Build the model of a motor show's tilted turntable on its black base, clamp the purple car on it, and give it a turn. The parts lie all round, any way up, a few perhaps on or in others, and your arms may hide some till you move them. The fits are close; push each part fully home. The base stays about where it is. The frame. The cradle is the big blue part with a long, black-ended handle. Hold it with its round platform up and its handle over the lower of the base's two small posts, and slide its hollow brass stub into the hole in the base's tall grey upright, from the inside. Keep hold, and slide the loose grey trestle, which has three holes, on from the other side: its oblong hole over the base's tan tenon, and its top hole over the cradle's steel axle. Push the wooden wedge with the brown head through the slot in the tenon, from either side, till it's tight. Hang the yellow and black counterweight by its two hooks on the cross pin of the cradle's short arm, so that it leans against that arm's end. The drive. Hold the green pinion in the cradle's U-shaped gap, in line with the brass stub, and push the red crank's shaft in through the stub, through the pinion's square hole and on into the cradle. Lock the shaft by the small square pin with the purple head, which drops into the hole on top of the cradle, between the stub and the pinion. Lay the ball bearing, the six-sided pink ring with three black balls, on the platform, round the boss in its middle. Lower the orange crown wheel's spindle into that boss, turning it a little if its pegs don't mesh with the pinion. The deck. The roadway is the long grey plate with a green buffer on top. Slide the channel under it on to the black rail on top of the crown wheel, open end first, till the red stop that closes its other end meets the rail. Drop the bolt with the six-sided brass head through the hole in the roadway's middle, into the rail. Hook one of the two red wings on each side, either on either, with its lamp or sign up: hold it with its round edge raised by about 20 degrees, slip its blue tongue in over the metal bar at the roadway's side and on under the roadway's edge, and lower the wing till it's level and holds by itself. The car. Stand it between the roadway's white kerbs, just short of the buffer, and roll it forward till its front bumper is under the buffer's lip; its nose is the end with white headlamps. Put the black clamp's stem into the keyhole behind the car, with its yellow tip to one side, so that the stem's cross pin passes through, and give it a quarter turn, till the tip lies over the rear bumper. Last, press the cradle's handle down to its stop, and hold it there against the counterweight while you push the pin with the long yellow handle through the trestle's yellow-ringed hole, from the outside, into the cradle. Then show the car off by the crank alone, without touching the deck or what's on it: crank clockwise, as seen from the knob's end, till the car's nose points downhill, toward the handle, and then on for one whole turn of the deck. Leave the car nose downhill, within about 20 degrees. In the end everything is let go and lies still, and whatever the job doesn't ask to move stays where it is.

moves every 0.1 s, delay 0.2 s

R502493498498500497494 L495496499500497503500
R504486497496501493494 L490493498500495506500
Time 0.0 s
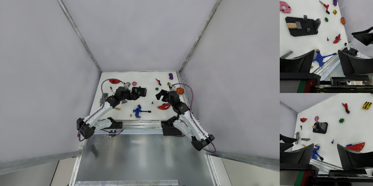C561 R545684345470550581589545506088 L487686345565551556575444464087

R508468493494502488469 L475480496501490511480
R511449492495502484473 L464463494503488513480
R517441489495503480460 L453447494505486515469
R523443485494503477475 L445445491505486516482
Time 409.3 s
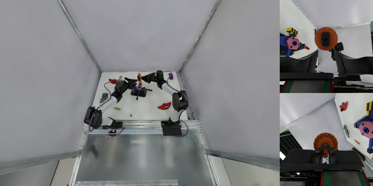C561 R500675393413520545498590457012 L488672379559508580518402496059

L491501504503493498500
L492503504502494498500
L492504503502494498500
L494504502501495499500
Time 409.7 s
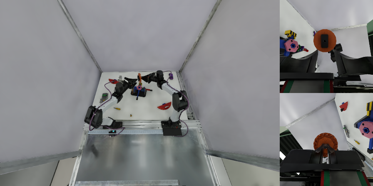C561 R500675393413520545498590457012 L488671380557504582516401494059

L496501502501497499500
L498497501
L499497500
hold
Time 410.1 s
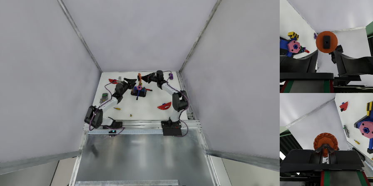C561 R500675393413520545498590457012 L486672381553504584516401494059

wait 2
L504502505
L507502511500500500500
L509503515
L511499517
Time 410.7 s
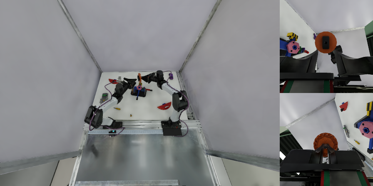C561 R500675393413520545498590457012 L486672381553503585515401494059

L511488516503500499500
L511479515505500498500
L508477511506500497500
L507480511505500498500
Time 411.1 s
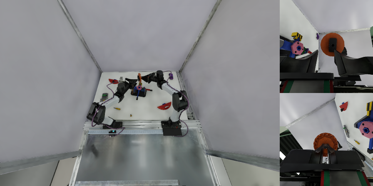C561 R500675393413520545498590457012 L488678385553508584517402498059

L507483511504500498500
L507483511503500498500
L507484510503500498500
R499499498 L507484509503500498500
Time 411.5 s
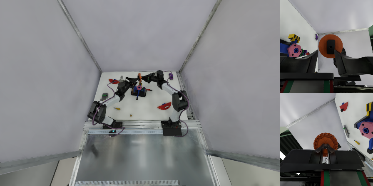C561 R500675394413520546498590457012 L489677387553506585517401497059

L507485508503500499500
L508485508504500499500
R499499498 L507485506504501499500
R499499498 L507486505503501499500
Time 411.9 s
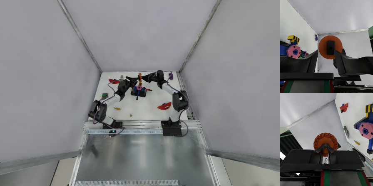C561 R501675394414520547498590457012 L490676388552506585516401497059

R498500497 L507486505503501499486
R498500497 L507486505503501499486
R498500497 L506487504503501499490
R498500497 L505493503
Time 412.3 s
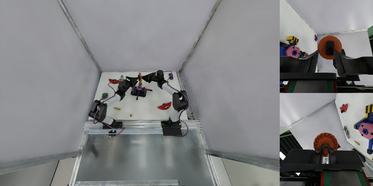C561 R501675395414520547497590457012 L490675389552504585516401496050

R497501495 L504494502
R496501494 L503495501
R496502494499497500490 L502495500
R495502493499497500490 L502495499501501500460
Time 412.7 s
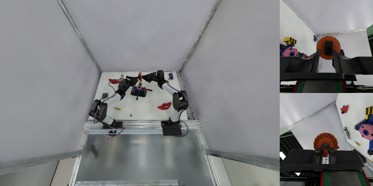C561 R502675396415519549496591458012 L491674390552503585515401495045

R496502493499497499490 L502495499501501500460
R496501493499497500490 L501500499500501501468
R496501495 L501508497
R497501495 L501507496
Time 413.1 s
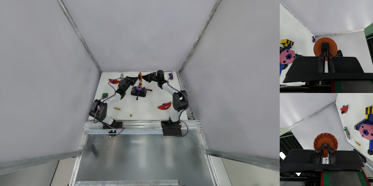C561 R502675395415520548497590457012 L491671391551501586514401492000

R497501495 L501507497
R497501495 L501507496
R497501496 L501507497
R497501496 L501507497
R497500496 L501506497
R497500496 L501506497
R497499496 L501505497
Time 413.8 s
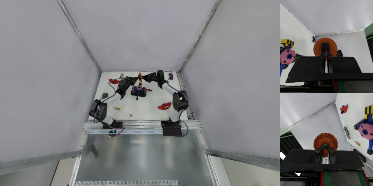C561 R502675395415520548497590456012 L491671391551501586515401493000

R498499497 L501505497
R498499497 L501505497
R498499497 L501505497
R498499497 L501505497
R498499497 L501505497
R498499497 L501505497
R498499497 L501505497
R498499497 L501505497
R498499497 L501505497
R498499497 L501505497499500500540
R498499497 L501505497499500500540
R498499497 L501503497499500500540
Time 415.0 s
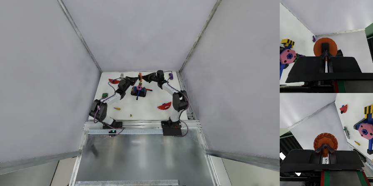C561 R502675395415520548497590456012 L491672391552502586515401493003

R498500498 L504491498502501498522
R499500498 L504490498503501498518
R498500498 L505486498504501497509
R498501498 L506484497505501496500
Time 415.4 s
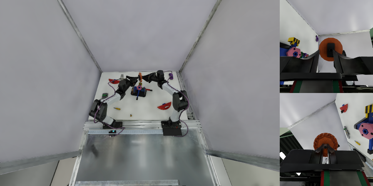C561 R502675395414520547497590456012 L490676391551508586518402498052

R498501498 L506483497505501496500
R498501498 L506484497505501496500
R498501498 L502481493506501496500
R498501498 L498478489507501496500
R498501498 L495478484507501496500
L493479481506501496500
R502501503 L495480484506501496500
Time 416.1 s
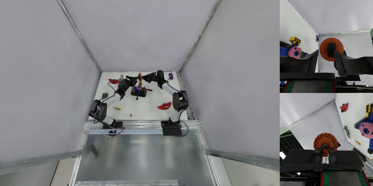C561 R501675394413519545497590456012 L489677389551508586518402499057

R505502507501504499490 L496480486506501496500
R508502510501505498490 L497483488505501497500
R509502511500506498490 L495486488505500497500
R510502513500507499490 L494486488505500497500
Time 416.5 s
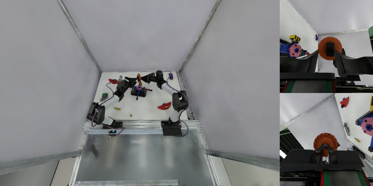C561 R498674391411519541499590456012 L487675386552507585518402497057

R511502513500507499490 L493486492504499497500
R511501513500506499490 L490489497503497497500
R508501509499505499490 L489492500502497497500
R507501507499503500490 L488495501502496498500
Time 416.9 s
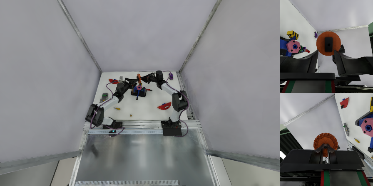C561 R498675391411519542499590457012 L489674381556506582517402495057

R505500505 L488494503502495498500
R502499502 L488492504502494498500
L487490505503493497500
L486490506503493497500
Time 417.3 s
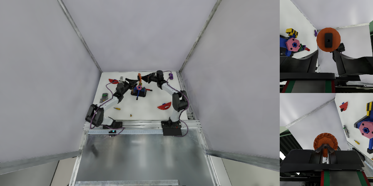C561 R500675393413520545498590457012 L490675380559506581517402495057

L486490506503493497500
L488490506503494497500
L490491507502494498500
L493493506502495498500
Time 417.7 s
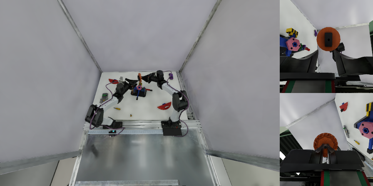C561 R500675394413520546498590457012 L489674379559506581516401495057

L496496504501497498500
L498497502
hold
hold
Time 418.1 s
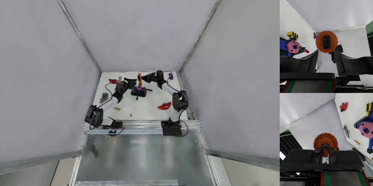C561 R500675394413520546498590457012 L487672381555503584515401494057

L501502499
L501502499
L501502500
L501502500
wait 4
L504501505499499501500
L507501511500498501500
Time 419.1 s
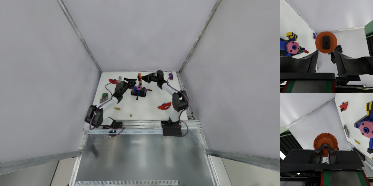C561 R500675393413520545498590456012 L487672381554502584514401494057

L510500515
L511499518
L512491517
L512485514503499499500
L510483510504499499500
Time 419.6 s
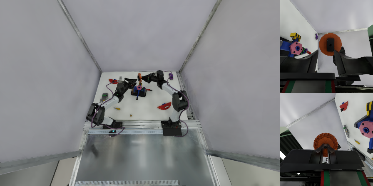C561 R500675393413520545498590456012 L487676384553506585516401497057

L510485510503499499500
L510487511503500499500
L510488511
L510488510
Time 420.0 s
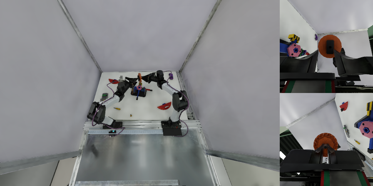C561 R500675393413520545498590456012 L489675387552506585516401497057

L509487508503500499500
L509486508503500499500
L509487508503500499500
L509488507503501499500
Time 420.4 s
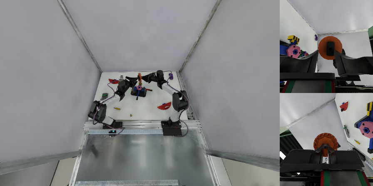C561 R500675394413520545498590457012 L489676388552506585516401497057

L509488505503501499500
L509488504503501499487
L508488504503501500487
L508488504503501500490
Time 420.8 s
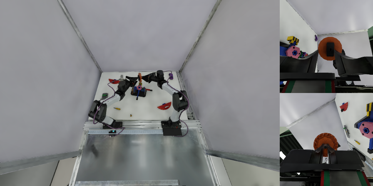C561 R501675394413520546498590456012 L489675389551506586516401497056

L508490503
L506495500
L503499499
L499502500
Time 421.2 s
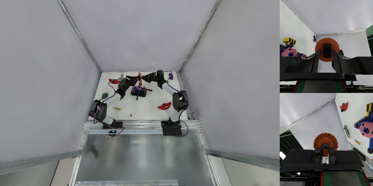C561 R501675394413520546498590456012 L491672390552503586515401495045

L498502501500500501460
L498502501499500501460
L498502501499500500468
L498502501499499500472
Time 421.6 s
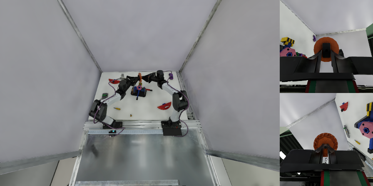C561 R501675394413520546498590456012 L492672390552503585515401494030

L499502501499500500472
L499502500499500500472
L499502500
L500502500
L500502500
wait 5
R500500500500500500531
R500500500500500500531
R500500500500500500528
L500496500
